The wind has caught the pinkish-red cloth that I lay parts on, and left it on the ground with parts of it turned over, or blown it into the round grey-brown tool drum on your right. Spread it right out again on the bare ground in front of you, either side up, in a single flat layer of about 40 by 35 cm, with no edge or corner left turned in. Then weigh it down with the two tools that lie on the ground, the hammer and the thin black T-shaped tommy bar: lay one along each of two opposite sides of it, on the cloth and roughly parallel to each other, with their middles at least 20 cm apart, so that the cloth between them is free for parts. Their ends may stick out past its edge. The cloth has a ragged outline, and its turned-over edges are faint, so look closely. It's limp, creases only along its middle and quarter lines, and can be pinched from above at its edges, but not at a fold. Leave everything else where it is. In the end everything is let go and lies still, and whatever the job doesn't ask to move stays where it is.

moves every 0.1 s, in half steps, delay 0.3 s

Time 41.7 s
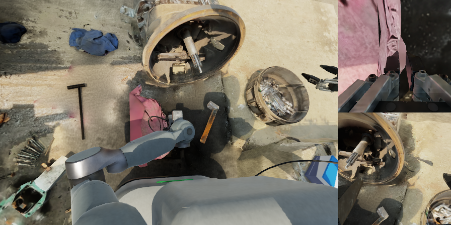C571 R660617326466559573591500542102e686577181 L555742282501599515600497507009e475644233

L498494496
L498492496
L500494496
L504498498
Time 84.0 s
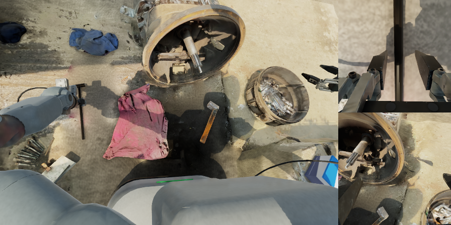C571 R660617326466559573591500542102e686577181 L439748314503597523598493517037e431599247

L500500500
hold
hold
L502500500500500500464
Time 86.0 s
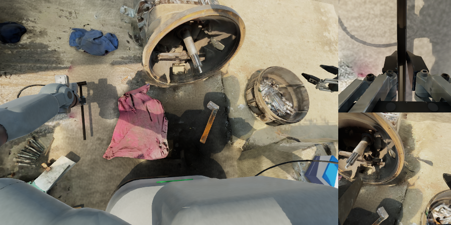C571 R660617326466559573591500542102e686577181 L442736312502597523598494517012e425591242

L496498502
L498498502
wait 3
L529506492500504500490e502504504
L605520469498516500490e512518513
L693532432496528500490e523534523
L750528401496534497490e532544528
L733510393497530492490e529540525
L657498419497520494490e520528514
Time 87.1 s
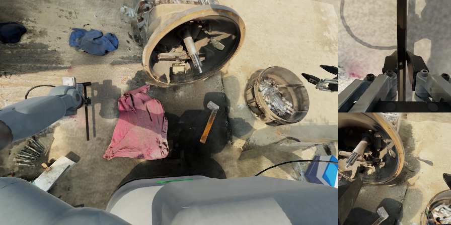C571 R660617326466559573591500542102e686577181 L453737310501597523599496512012e426593243

L567498458498510496490e509512505
L515500488
L498502496
L498502496
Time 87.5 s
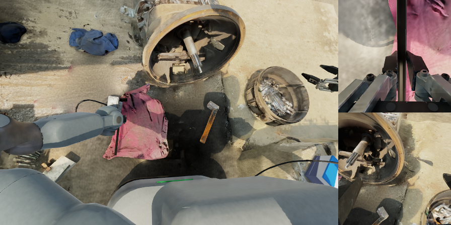C571 R660617326466559573591500542102e686577181 L491739295508597521600493495012e431599248

L500502496
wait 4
L500504500
L500508500
L502510498
L502510498
L502510498
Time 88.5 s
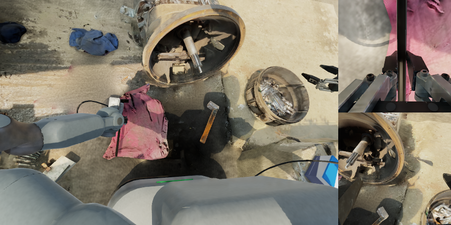C571 R660617326466559573591500542102e686577181 L491739294508597521600493494012e431599248

L502510500
L502512498
L502510498
L500510498
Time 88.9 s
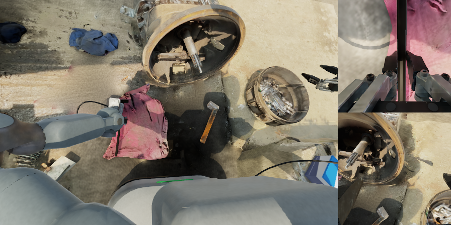C571 R660617326466559573591500542102e686577181 L491741294508597521600493494012e432601248

L502510500
L502510500
L502510498
L502510498
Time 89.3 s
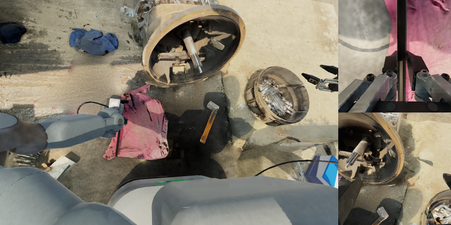C571 R660617326466559573591500542102e686577181 L491743294508597521600493494012e433602248

L502510498
L502510500
L502510500
L502510498
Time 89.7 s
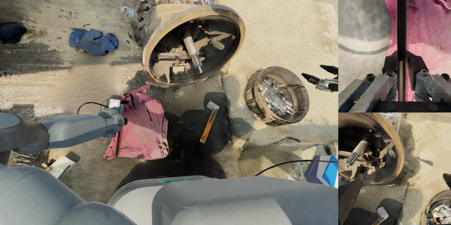C571 R660617326466559573591500542102e686577181 L491745294508597521600493494012e434603249

L502512496
L502512496
L502512496
L500500500
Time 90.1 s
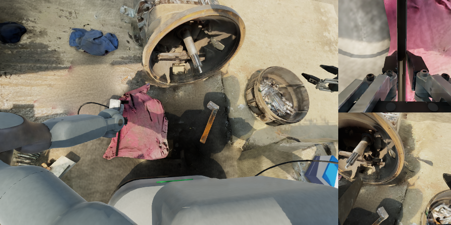C571 R660617326466559573591500542102e686577181 L491746294508597522600493494012e434604249

L500500500
L500498500
hold
hold
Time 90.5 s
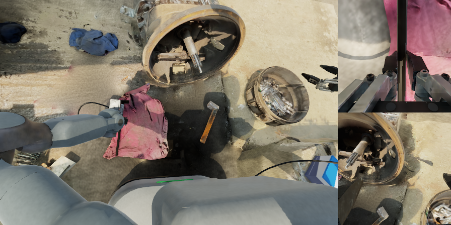C571 R660617326466559573591500542102e686577181 L491747295508597521600493494012e435604249

hold
hold
hold
hold
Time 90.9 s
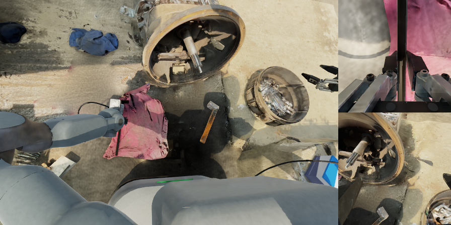C571 R660617326466559573591500542102e686577181 L491747295508597521600493494012e435604250

hold
hold
hold
hold
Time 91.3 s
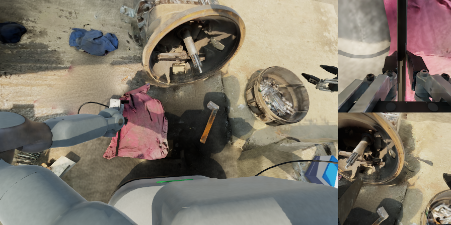C571 R660617326466559573591500542102e686577181 L491747295508597521600493494012e435604250

hold
hold
L500500500502500500520
L500500500502500500520
L500502498500500500517
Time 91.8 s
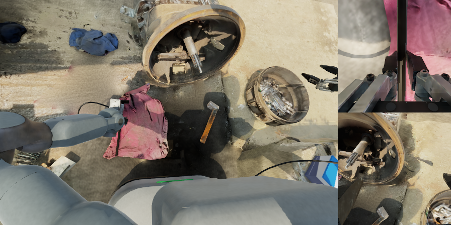C571 R660617326466559573591500542102e686577181 L491747295508597521600493494012e435604250

L498502498500500500506
hold
hold
hold
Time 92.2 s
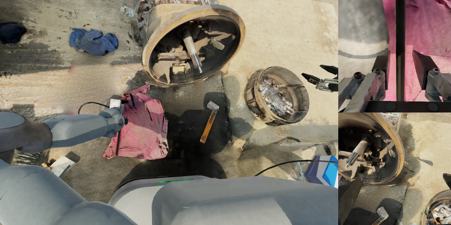C571 R660617326466559573591500542102e686577181 L492746295508597521600493494030e435604249

hold
L497458494
L495414491
L493392491
L493392493
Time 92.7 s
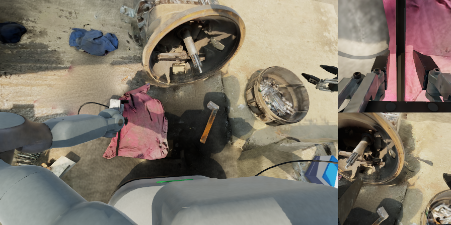C571 R660617326466559573591500542102e686577181 L491745294508597522600493494031e433602248

L469402492
L453410494
L439418495
L435420498
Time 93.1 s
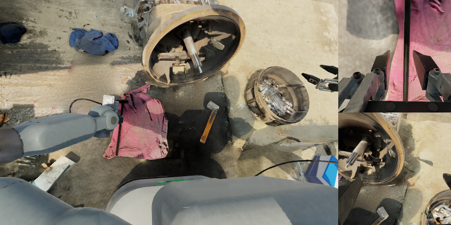C571 R660617326466559573591500542102e686577181 L485726292507597521600494494031e425590241

L433420498
L434422500
L434422500
L432422500
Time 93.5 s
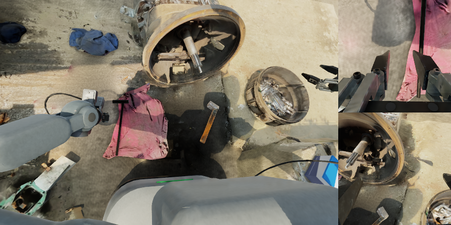C571 R660617326466559573591500542102e686577181 L471710290508597521600493494031e417577226

L430422500
L430420500
L460452503
L491484507
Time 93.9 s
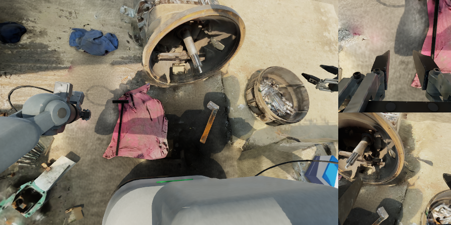C571 R660617326466559573591500542102e686577181 L456695289508597521600493494031e414568210

L506498501
L506498499
L504498500
L504498502
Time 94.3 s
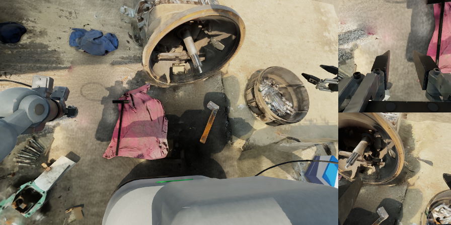C571 R660617326466559573591500542102e686577181 L448687289508597522600493494031e415565202

L504500502
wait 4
Re500502500
R497504504500502502500e500504502
R495508509501502506500e501510506
R489512511499504510500e501514510
R488514518499506512500e501518512
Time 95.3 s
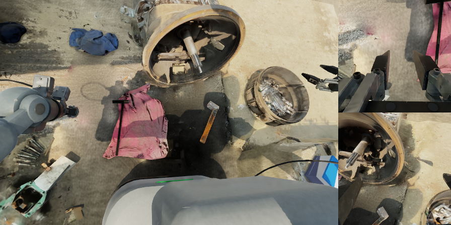C571 R660618326466559573591500542102e686578181 L449687289508597522600493494031e415565202

R485520522500506514500e502522516
R481524524500506516500e502526520
R479526527498508516500e503528522
R476530531496508519500e503530528
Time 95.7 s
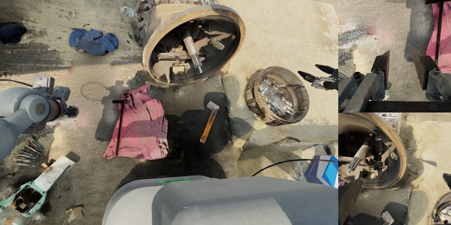C571 R657620329465557574592506539102e686581183 L449687290508597522600493494031e415565202

R470534532496508521500e504530532
R468540534494508521500e502530534
R462544533492508519500e503530538
R460546535490508519500e503530542
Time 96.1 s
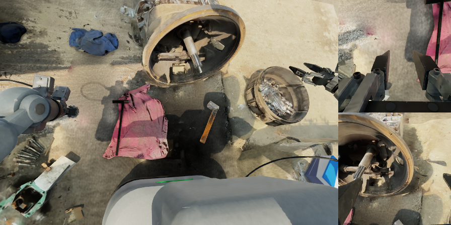C571 R652627336461553576592521533102e686587188 L449687290508597522600493494031e415565202

R456550534488508520500e501528544
R453552532486508516500e502524548
R451556528484508514500e502520550
R449558524484506514500e502516552
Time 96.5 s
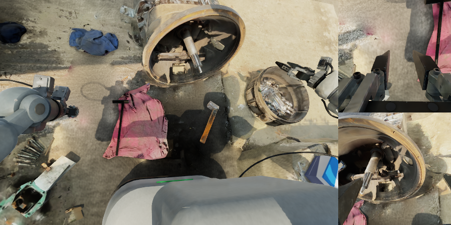C571 R645635342459552575590534526102e687592195 L449687290508597522600493494031e415565202

R452562520481506510500e502514552
R456564515479506509500e503510554
R457564511479504507500e503504554
R462568505476506503500e503500554
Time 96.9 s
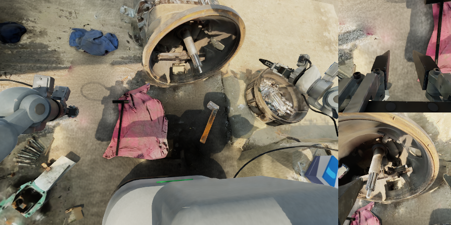C571 R634649347457557570587547514102e687596206 L449687290508597522600493494031e415565202

R468568500476506499500e502496552
R475564495475504497500e502494550
R485564490475504495500e502490548
R494562485477504493500e501486544
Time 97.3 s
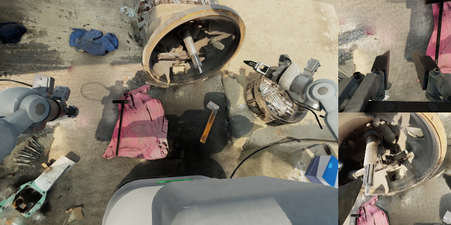C571 R626662348458567561586551502102e688597217 L449687290508597522600493494031e415565202

R502562480477506491500e503482540
R511558476476506489500e503480538
R519552474476506489500e502478536
R527548473478506489500e502478532
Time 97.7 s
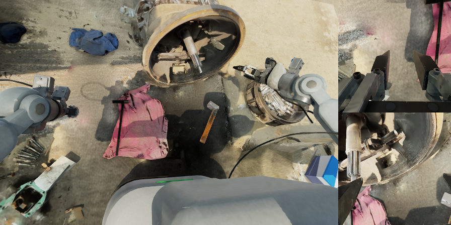C571 R623674345463578551587548491102e688595225 L449687290508597522600493494031e415565202

R533542472480506486500e501478528
R535538470480506486500e501478526
R537532471482506488500e501478522
R539528471482506488500e500480518
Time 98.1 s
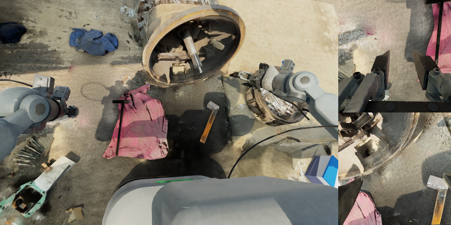C571 R627685339471588538590538480102e688591232 L449687290508597522600493494031e415565202

R539522473484506488500e500482516
R534518478487506490500e502484514
R532514480489506491500e501486510
R526510485493504493500e501488506
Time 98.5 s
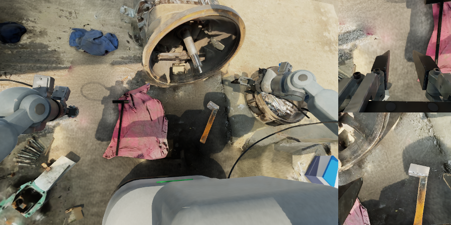C571 R635692332481595526592526471102e688586236 L449687290508597522600493494031e415565202

R521506489495502495500e500490504
R511504493e500494502
R506500497e500498502
hold
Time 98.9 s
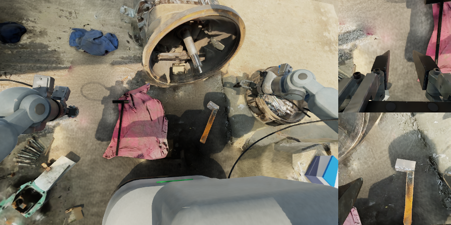C571 R639694329487597521592520467102e689584238 L449687290508597522600493494031e415565202

hold
hold
hold
R496506498e498502504
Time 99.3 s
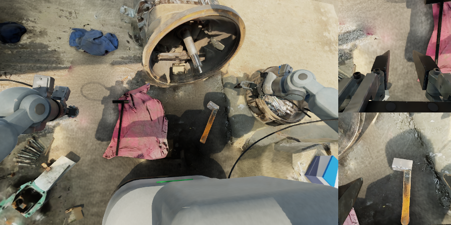C571 R641695328487597520592519467102e688584239 L449687290508597522600493494031e415565202

R481520492496502502500e495506513
R458540483493504505500e491512523
R445556474493504505500e486516534
R437570463491504505500e481516541
R434578456488504503500e476516549
R440580451488504499500e473514558
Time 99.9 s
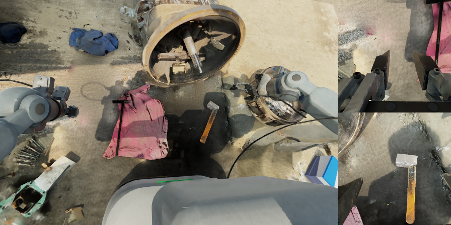C571 R635700326485597518591520464102e687585242 L449687290508597522600493494031e415565202

R451578447487504495500e469508560
R467576448489502491500e465504563
R486570453492502487500e465498563
R507562457494502485500e465494559
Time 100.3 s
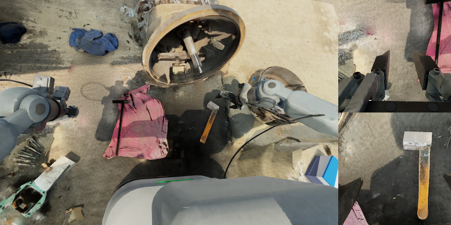C571 R622716317484598511589519459102e682588252 L449687290508597522600493494031e415565202

R524552465496500482500e466490554
R535540476498500482500e468488548
R537528486500500484500e473486540
R535520492503498488500e479488529
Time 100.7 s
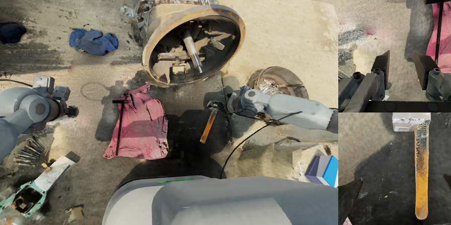C571 R619729307493600506589509456102e675588264 L449687290508597522600493494031e415565202

R524512497501498492500e488494518
R512504499e495498507
hold
hold
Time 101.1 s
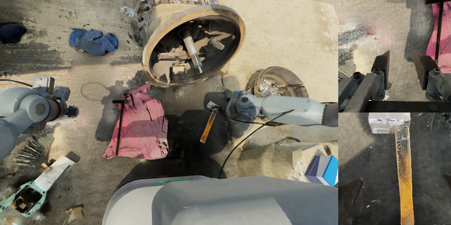C571 R626735304503600506590500456102e670586271 L449687290508597522600493494031e415565202

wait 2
R498506500500500500493
R498510498500500500493
R499514494500500500495
R499514492500500500492e505520487
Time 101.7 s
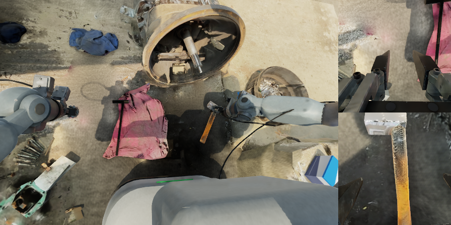C571 R626735304504600506590499457101e670586272 L449687290508597522600493494031e415565202

R499514492500500500493e506522485
R499514494500500500495
R500514496500500500491
R498514496500500500492
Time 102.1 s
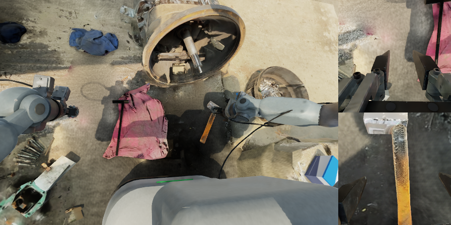C571 R626737303504600506590499457090e669588271 L449687290508597522600493494031e415565202

R498514496500498500495
R497514494500498500492e503518488
R499514494500500500493e504520485
R499514492500502500495
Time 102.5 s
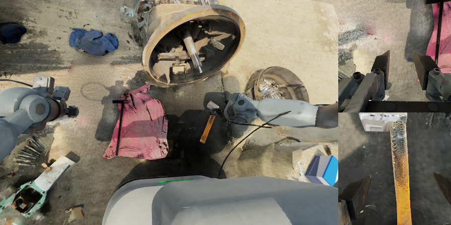C571 R626740303504600506590499457081e669591270 L449687290508597522600493494031e415565202

R500512496500500500492
R497514494500498500493
R500514496500498500495
R499514494500500500491
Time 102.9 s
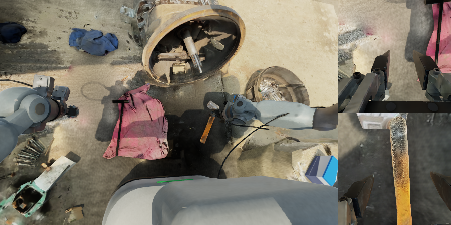C571 R626742302504600506590499457074e669593269 L449687290508597522600493494031e415565202

R499514494500500500492
R497514492500498500495e501516490
R499514494500498500495e501516488
R501514494
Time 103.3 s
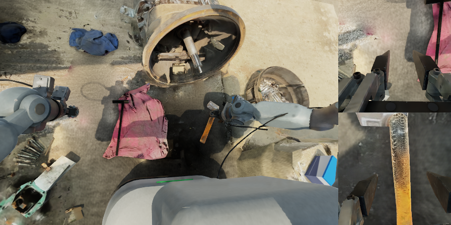C571 R625744301504600506590499457064e668595269 L449687290508597522600493494031e415565202

R502514498
R498514498
R498514500
R500514500
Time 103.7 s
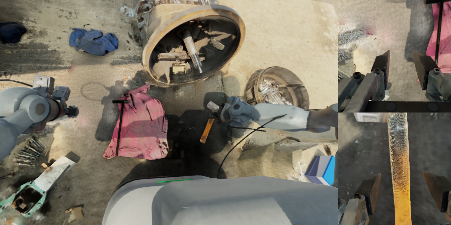C571 R625747300505600506591499458058e668597268 L449687290508597522600493494031e415565202

R500514500
R500516498
R500514498
R500514498
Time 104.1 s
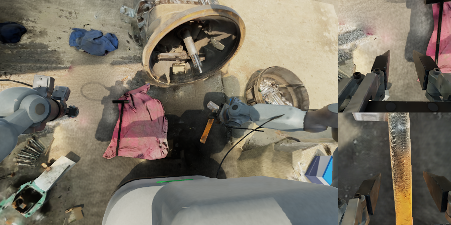C571 R625750300504600506591499458058e666599269 L449687290508597522600493494031e415565202

R500514498
R498514498
R498514498e499516490
R498516498e499516490
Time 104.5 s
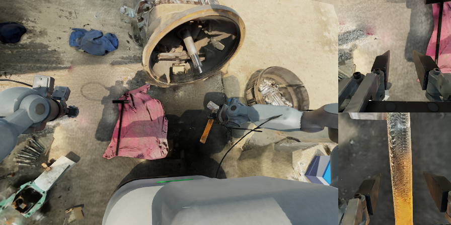C571 R625752300505600506591499458058e665601269 L449687290508597522600493494031e415565202

R502514498
R502508500
hold
hold
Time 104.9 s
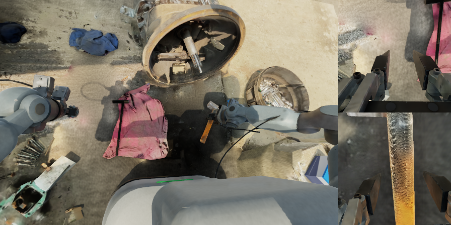C571 R625755300504600506591499458058e665603268 L449687290508597522600493494031e415565202

hold
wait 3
R500500500500500500460
R500500500500500500460
R500500500500500500460
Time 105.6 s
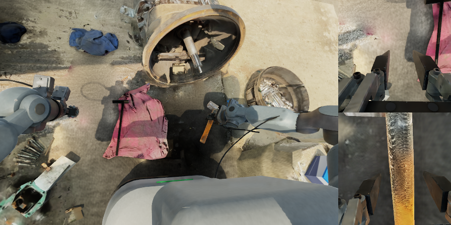C571 R625756300504600506591499458058e664604268 L449687290508597522600493494031e415565202

R500500500500500500473
R500500500500500500473
R500500500500500500473
R500486500
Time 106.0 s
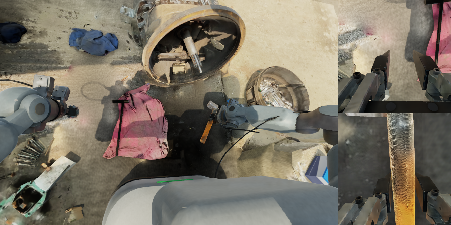C571 R625756300504600506591499458029e664604268 L449687290508597522600493494031e415565202

R500474500
R484442502
R468420506
R450406504
R446402501
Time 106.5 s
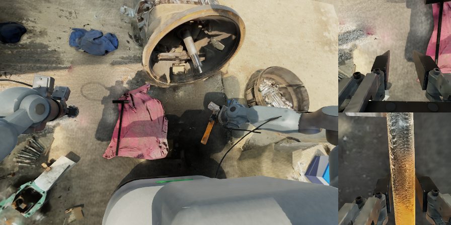C571 R626752299505600505591498458029e666601267 L449687290508597522600493494031e415565202

R462436505
R479474507
R497494504
R498496504
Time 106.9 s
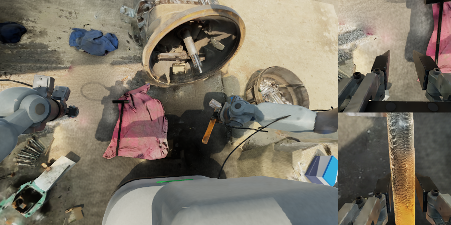C571 R619736298505600506591498458029e671594267 L449687290508597522600493494031e415565202

R498496504
R498496504
R498496504
R498496504
R498498502
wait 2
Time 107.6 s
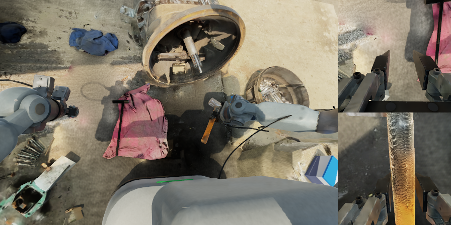C571 R618735299504600506591499458029e671593267 L449687290508597522600493494031e415565202

R484502502498498500490e493506507
R446510501498490500490e469520526
R391522497498478500490e435540548
R347528484498468500490e405554562
R320526473498464500490e381560565
R308518465498464500490e368558558
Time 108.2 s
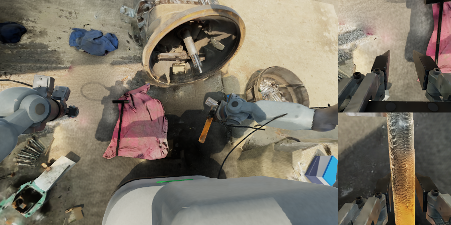C571 R611736299505600506593498462029e666595270 L449687290508597522600493494031e415565202

R310510459500466502490e364554545
R330502456502470502490e375544529
R368498458502476500490e397532518
R420498471502484500490e434518508
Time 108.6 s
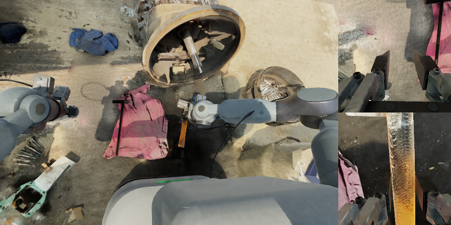C571 R573739294503600506599498486029e643606282 L449687290508597522600493494031e415565202

R473502489502494500490e476508501
R502506500
R504504500
R500502498
